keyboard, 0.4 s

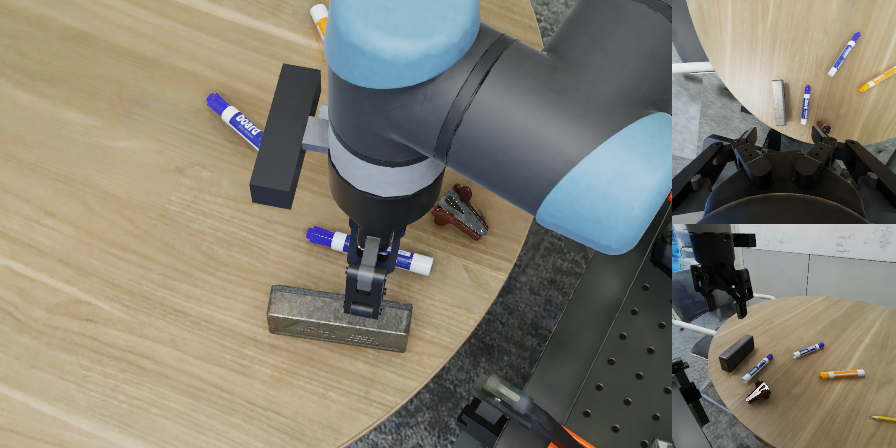R 32 687 310, 0 100 0, 20 0 98, 85. Camera 855, 0 90 43, 100 0 0

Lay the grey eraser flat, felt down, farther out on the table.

> a22 f54 s3 q1
